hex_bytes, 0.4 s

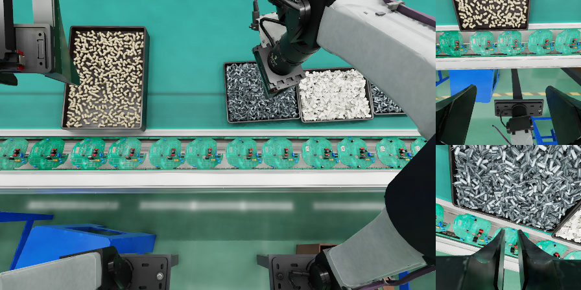R 123 438 330, -14 93 34, 93 1 36, 15. L -245 250 217, 2 89 46, 100 -1 -1, 87. Camera 558, 0 91 41, 100 0 0

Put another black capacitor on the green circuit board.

83787D8C87C87F9817D0F800800800800800800000
